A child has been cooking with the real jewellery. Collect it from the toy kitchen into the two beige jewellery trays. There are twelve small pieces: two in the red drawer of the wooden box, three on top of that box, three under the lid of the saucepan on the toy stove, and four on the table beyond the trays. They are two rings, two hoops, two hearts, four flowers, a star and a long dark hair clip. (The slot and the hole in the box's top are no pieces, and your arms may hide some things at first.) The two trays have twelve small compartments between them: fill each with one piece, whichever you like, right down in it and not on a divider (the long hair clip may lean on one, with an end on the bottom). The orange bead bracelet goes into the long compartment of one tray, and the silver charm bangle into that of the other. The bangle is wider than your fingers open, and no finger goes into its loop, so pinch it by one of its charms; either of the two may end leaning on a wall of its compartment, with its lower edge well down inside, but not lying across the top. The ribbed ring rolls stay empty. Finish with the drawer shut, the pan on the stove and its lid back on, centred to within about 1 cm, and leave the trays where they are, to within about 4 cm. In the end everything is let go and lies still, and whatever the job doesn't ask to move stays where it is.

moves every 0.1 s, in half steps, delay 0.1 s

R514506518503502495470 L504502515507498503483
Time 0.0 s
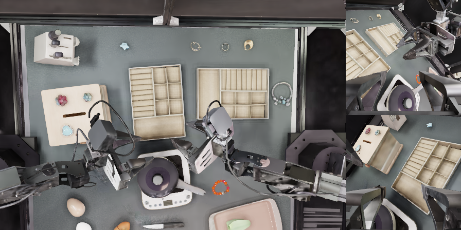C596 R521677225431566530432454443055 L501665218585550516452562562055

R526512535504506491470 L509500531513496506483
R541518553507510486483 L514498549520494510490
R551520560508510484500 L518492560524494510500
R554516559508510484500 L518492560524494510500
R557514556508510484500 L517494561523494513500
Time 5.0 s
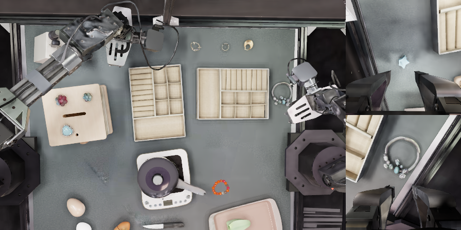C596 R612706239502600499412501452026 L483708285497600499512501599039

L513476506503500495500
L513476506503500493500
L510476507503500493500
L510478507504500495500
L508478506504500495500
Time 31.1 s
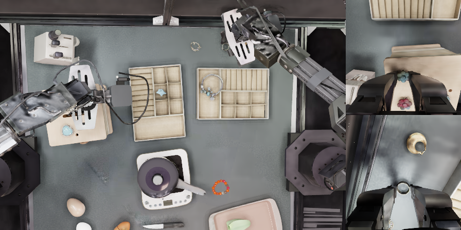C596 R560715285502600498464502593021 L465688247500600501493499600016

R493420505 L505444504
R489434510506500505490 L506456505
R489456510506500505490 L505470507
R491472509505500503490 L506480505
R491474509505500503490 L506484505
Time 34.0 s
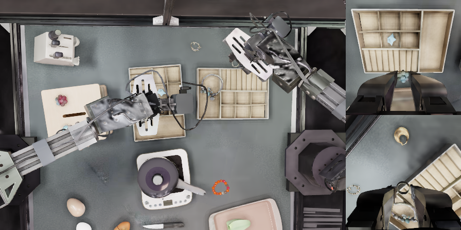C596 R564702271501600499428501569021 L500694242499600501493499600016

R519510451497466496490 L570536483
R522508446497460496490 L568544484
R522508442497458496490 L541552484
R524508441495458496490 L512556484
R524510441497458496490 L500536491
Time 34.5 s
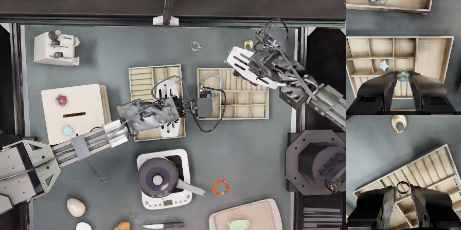C596 R567700261501600500411501545021 L514705239499600501493499600016

R524510441497458496490 L495520493
R523510442497456496490 L497508492
R523510444495456496490 L497506492
R522518451495462496490 L497506492
R519522456497466496490 L499504493
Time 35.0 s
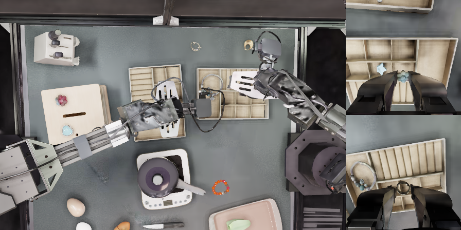C596 R571699251501600500401501513021 L514708238500600501493499600015

R517544466497478496490 L499512497
R513564473495490496490 L498524499
R513556482495496496490 L500530500
R513540486495498493490 L500528500
R511526486495498493490 L500518500
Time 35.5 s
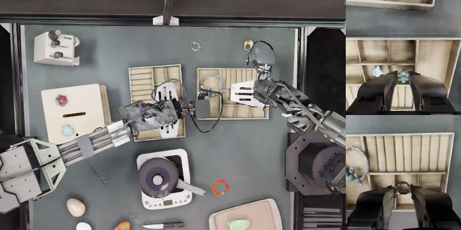C596 R572704247500600501400500502020 L514712238499600501493499600015

R511524486495498493490 L500508500
R512522488495498493490 L500502500500498500514
R512522488495498493490 L500500500499500502509
R509518491495500496490 L500500500500500500507
R507512495
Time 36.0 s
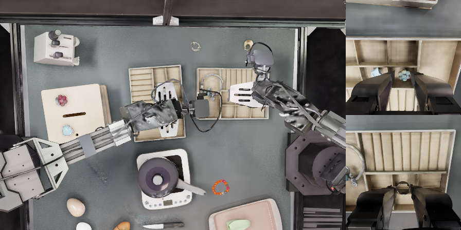C596 R573706246502600500400502501020 L514714238499600501492499600025

R504506497
hold
R500512500
R500522500
R500528500 L499472502
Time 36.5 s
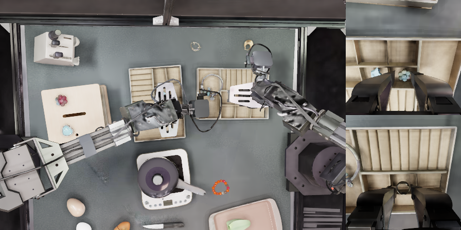C596 R573708245503600499400503501020 L514714238499600501492499600024

R500530500 L500446504
R500520500 L477432507501500498522
R500508500 L459426511500500496522
L453442510499500497513
R500500500500500500514 L441452516
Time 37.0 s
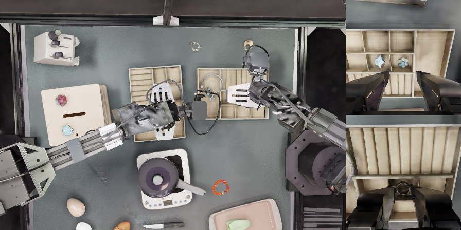C596 R573713245503600499400503501020 L510705237499600500493500600045

R502500501500500500505 L430456517
L426454515
L426454515
L421458515
L424458514
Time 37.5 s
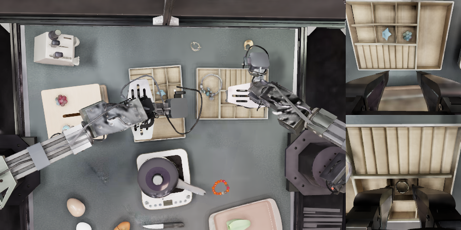C596 R573713245503600499400503501025 L496695239499600500493500600046

R498482508 L421460515
R497462512 L420462515
R493448519 L422464514
R491452527505510504516 L420468515
R492466530505520504516 L418470514
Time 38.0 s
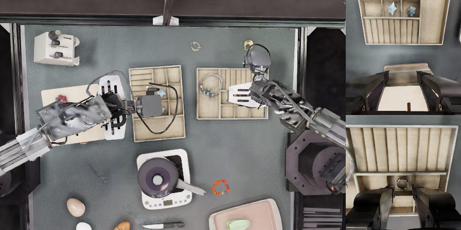C596 R574709245505600497400505501028 L480686241500600500493500600046

R493474532503526504510 L418474514
R494476539503528504500 L416478513
R496482545504530502500 L414480512
R496486545504532502500 L416480513
R499488548504536502500 L414486512
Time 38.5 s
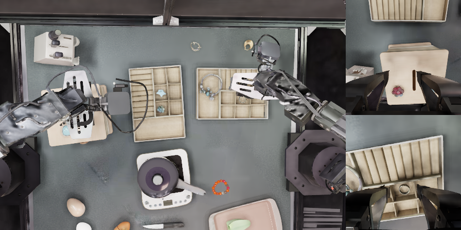C596 R574706251504600498402504519041 L463679243501600501493499600046

R501488554504538502500 L414490512
R500488547502530501500 L430498511
R501488549502532501500 L457528506
R500486555504538502500 L476554504
R500486564504546502500 L488546503
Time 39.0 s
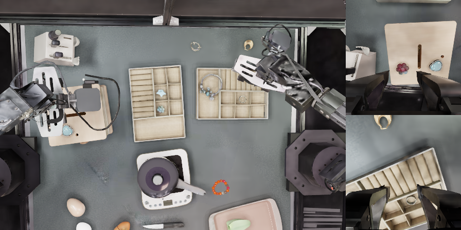C596 R574705258504600497408504540041 L450677245501600501492499600046

R504486566504546502500 L489528504
R504484566502546501500 L492518503
R504484566502546501500 L492514503
R502484565504546502500 L494514504
R504484566504546502500 L495514502
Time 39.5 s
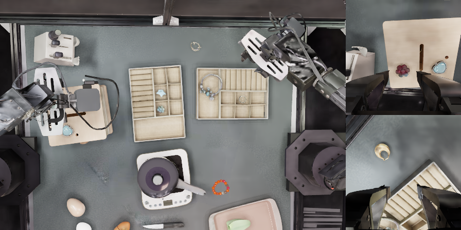C596 R576704272503600497430505571041 L449681245501600501492499600046

R503484563504546502500 L495510502
R504484564502546501500 L496506500
R502484546504530502500
R502492537504528502500
R501496534504530502500
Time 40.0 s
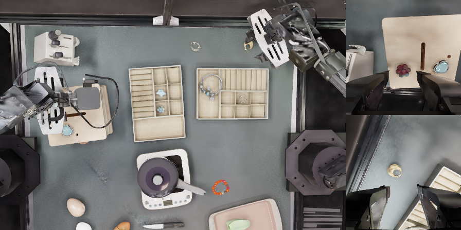C596 R577703282503600496454505589041 L449682245500600500492500600046

R502506528504522502500
R504508520504512502500
R503508512504506502500
R503508508
R505510504
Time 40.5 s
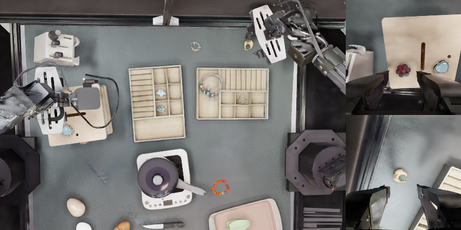C596 R577706285502600497463503593041 L449683245500600500492500600046

R506512501
R508514502
R507508503
R506502501
R504496502
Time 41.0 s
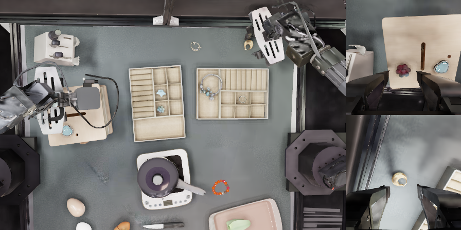C596 R578709285502600497463503593041 L448683245500600500492500600046

R503496504
R503496504
R503494504
R504496502
R503496504
R501494503
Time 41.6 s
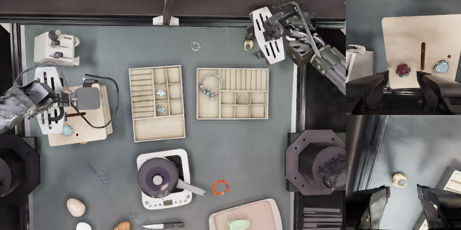C596 R578710285502600497464503593041 L448683245500600500492500600046

R500496500
R499496502
hold
R499496502
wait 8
R498508499 L502516501
R498518499 L502532501
R500528500 L500534500
R502536496 L500526500
R504540491 L500514500
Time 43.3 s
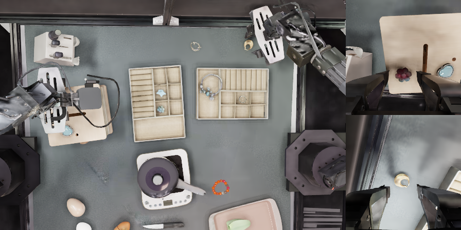C596 R578710286501600499465501594041 L449687245500600500492500600046

R506540492 L500508500
R506530492 L500504500500500500460
R505522494 L500502500502500501460
R506518492 L498502499500500500468
R504518491 L498502499500500500480
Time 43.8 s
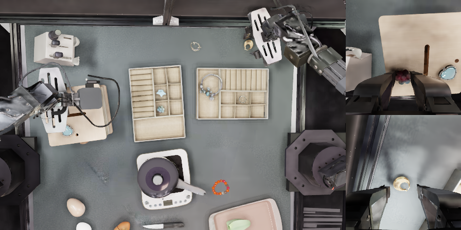C596 R578713286501600499465501594041 L449688245500600500492500600022

R506518492 L498502499500500500480
R503516493 L500502500500500500480
R504514495496500498460
R502508496498498499460
R501504498498498499473
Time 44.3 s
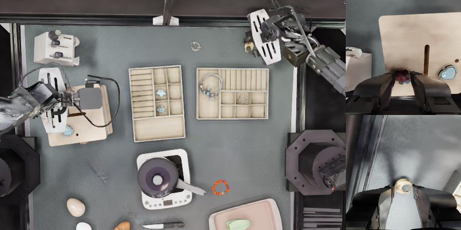C596 R578715285502600498465502593027 L449688245500600501492499600022

R503504499498500499474
R501504498498500499474
R503504499498500499474
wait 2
L499486497
L500468500
R501480498 L502454501
R500456500 L506446505
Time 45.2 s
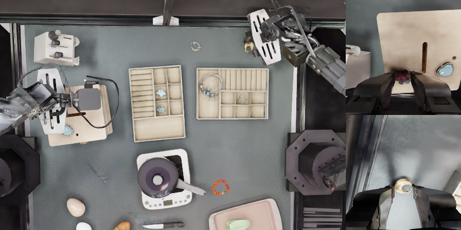C596 R578715285502600498465503593026 L448686244499600499492501600022

R499448502 L508460506
R495448511505500503490 L508474506
R493454514507500503490 L509484504
R493458514507500503490 L506486505
R491458514507498503490 L508486506
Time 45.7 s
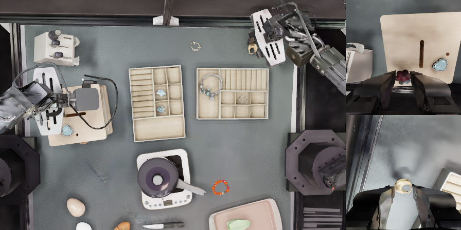C596 R579711283504600494465507593026 L448682244498600499492501600022

R489458514507498503490 L505492503
R490462515506500505490 L504494502
R492468512505500504490
R490472511506500505490
R491474514507498503490
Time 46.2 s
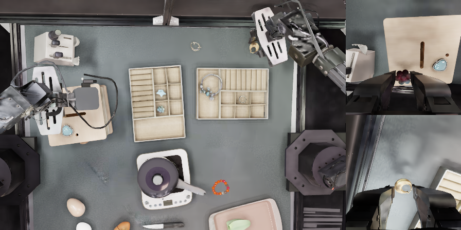C596 R579707283504600495465506593026 L448680245500600500492500600022

R491476514507498503490
R492480512505498503490
R492478512505500503490
R493482510
R496488505
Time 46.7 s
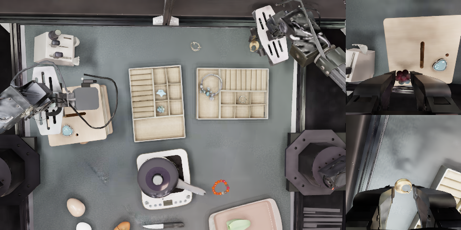C596 R579705284503600496465504593026 L448680245500600500492500600022

R496494503
hold
hold
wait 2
R502500492500494500490 L526506501
R502500486500486500490 L554510504
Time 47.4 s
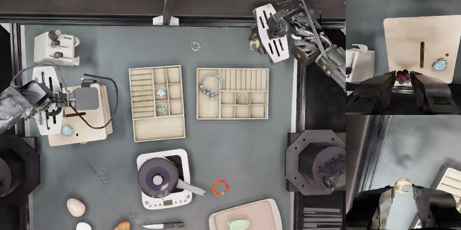C596 R578704285502600497464503593026 L449680245500600500492500600022

R504500473500480500490 L576512503
R507502463498474499490 L585512503
R506504461498474499490 L582512504
R507504459498472499490 L582514504
R507504457498470499490 L584516505
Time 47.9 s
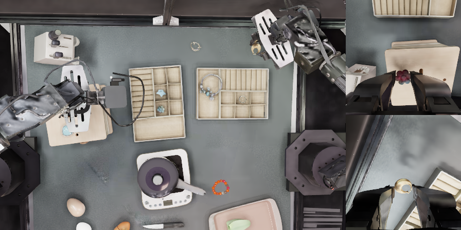C596 R579703281502600499450502587026 L464683246499600501493499600022

R507504459498470499490 L584514505
R506506456498472499490 L584516505
R508506455498472499490 L584520505
R507506457498470499490 L581520503
R507506457496470498490 L581520503
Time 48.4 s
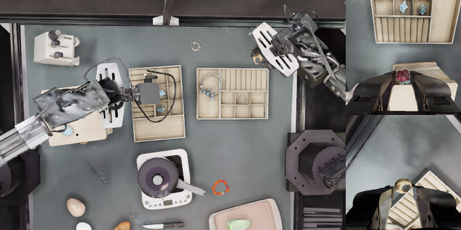C596 R580702274502600499433502574026 L482687248499600501493499600022

R507506454496470498490 L582522504
R507506454496470498490 L581522503
R506506456498472499490 L579522503
R508508455498472499490 L581520502
R507508457498472499490 L581518503
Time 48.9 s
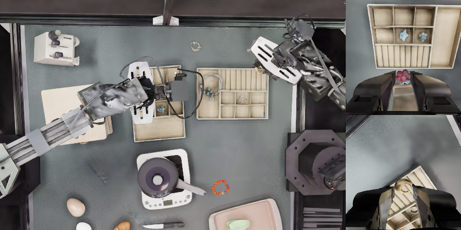C596 R582701266502600500418502557026 L499693249499600500493500600022

R507508457496470498490 L581518503
R510510456496470498490 L581518503
R508510455496470498490 L581516503
R510508452496468498490 L580520501
R510508447496464498490 L578526500501502498490
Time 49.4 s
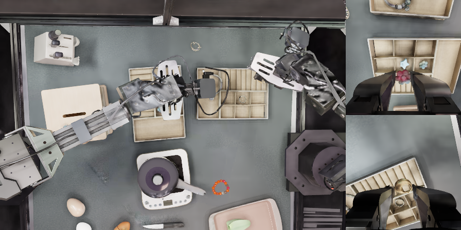C596 R583700259502600500407501537026 L516700251498600500493500600022

R507510457496472498490 L556518498
R507510457496472498490 L525526494
R510510452496466498490 L503534493
R508516451496462498490 L499526493
R508520455496464498490 L498510495
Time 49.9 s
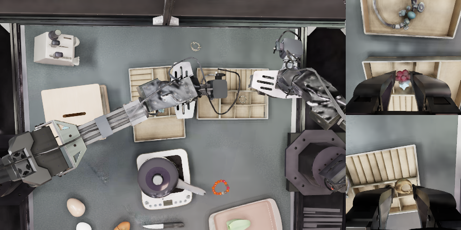C596 R584699251501600501401501513026 L524708250499600500494499600022

R508542464496478498490 L499496497
R508562470495492497490 L500496496
R506554478495498496490 L499496497
R506536483495498496490 L501496494
R507522486495498496490 L499504497
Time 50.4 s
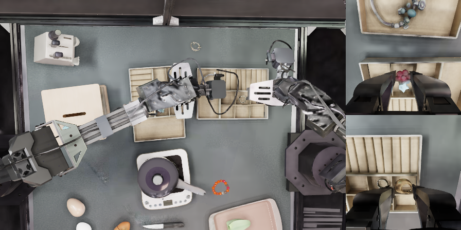C596 R584705247501600501400501501026 L523709250499600500493499600022

R509520486494500495490 L501512498
R509530486494500495490 L500518500
R509538486495500497490 L502522501
R505538489 L500518500
R504536491 L498510499
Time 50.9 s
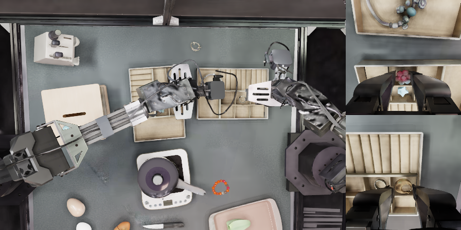C596 R585708246501600501400501500026 L524712250499600501493499600022

R504528491 L500504500500500500514
R507520490 L500504500500500500505
R506514492
R507512490
R506512492
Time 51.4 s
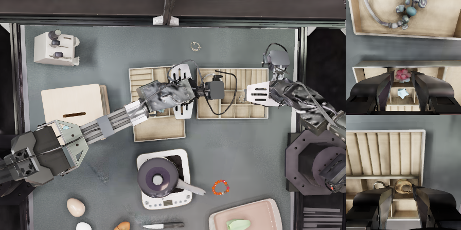C596 R585710246501600501400501501026 L524713250499600501493499600027

R506512492
R505508494
R503504495498500499514
R504504497498500499505
R500502500
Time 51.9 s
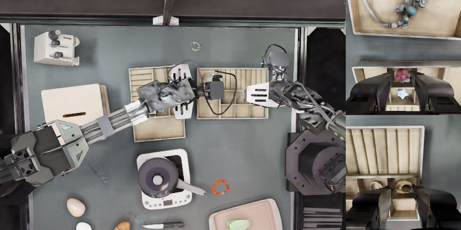C596 R585712245502600499400502501030 L524713250499600501493499600026

hold
hold
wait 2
L497470501
L492444498
R493482505 L470432492500496500516
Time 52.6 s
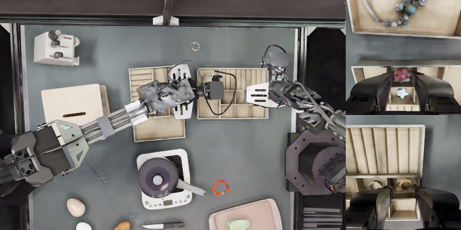C596 R585712245502600499400502500031 L523713249498600500493500600026

R488464512 L451428485502494496516
R480452519 L440438482502492496510
R480460519504510502509 L434444479502494496500
R479474516504520502509 L430452479502494496500
R479480516505524503505 L428454479502492496500
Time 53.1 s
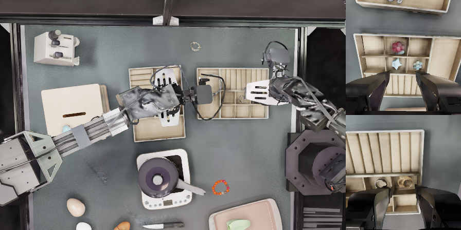C596 R584707246504600497400504504037 L511702245497600500489500599042

R482486514504518502500 L449464486502494496500
R481488515504518502500 L448466488501494498500
R476490517504522502500 L438464486501494498500
R473492520504526502500 L429460481501492498500
R477494516502518501500 L448468488501494498500
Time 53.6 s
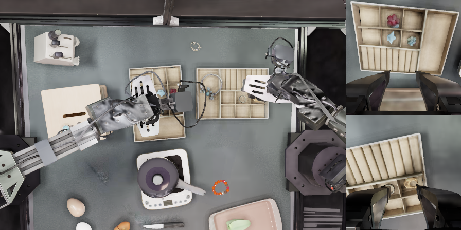C596 R581706249503600498402503522039 L498695240498600500485500599042

R476492517502518501500 L446472487501494498500
R475492519502522501500 L438472486500494500500
R472492522504526502500 L426466482500492500500
R477492516504518502500 L446474492501492498500
R476490517504518502500 L442476492500492500500
